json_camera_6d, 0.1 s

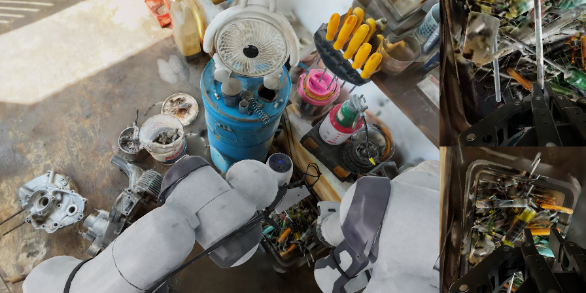R 328 315 986, 1 37 93, -72 64 -25, 25. L 219 192 1150, 12 42 90, -86 49 -11, 7. Camera 1286, -1 -37 -93
{"right": {"position": [0.328, 0.315, 0.986], "rotation": [0.689, 0.671, -0.273, -0.725, 0.644, -0.247], "gripper": 0.025}, "left": {"position": [0.219, 0.192, 1.150], "rotation": [0.490, 0.764, -0.419, -0.863, 0.492, -0.113], "gripper": 0.007}}

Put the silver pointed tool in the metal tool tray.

{"right": {"position": [0.328, 0.315, 0.986], "rotation": [0.690, 0.670, -0.274, -0.723, 0.645, -0.247], "gripper": 0.024}, "left": {"position": [0.239, 0.193, 1.185], "rotation": [0.513, 0.752, -0.414, -0.850, 0.513, -0.122], "gripper": 0.000}}
